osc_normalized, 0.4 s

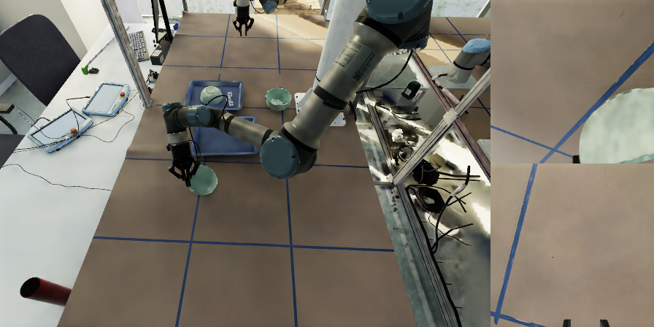R 448 -506 177, 0 0 -100, -97 -25 0, 30. L 636 588 113, -15 61 -78, -89 -43 -16, 6. Camera 382 1126 999, 2 -59 -81, -100 -3 0

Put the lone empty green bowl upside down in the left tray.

[0.000, 0.000, 0.000, 0.000, 0.000, 0.000, 0.32, -0.019, -0.042, 0.134, -0.122, -0.420, 0.062, 1.00]
